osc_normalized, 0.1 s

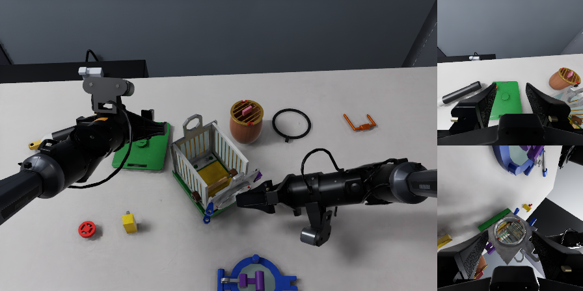R 325 -76 84, 20 83 -52, -46 55 70, 88. L 494 151 144, 82 -18 -55, -19 -98 4, 59. Camera -8 16 719, 59 -4 -81, -6 -100 0

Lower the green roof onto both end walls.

[0.000, 0.000, 0.000, 0.000, 0.000, 0.000, -0.75, 0.002, 0.011, -0.064, 0.012, 0.024, 0.013, -0.19]
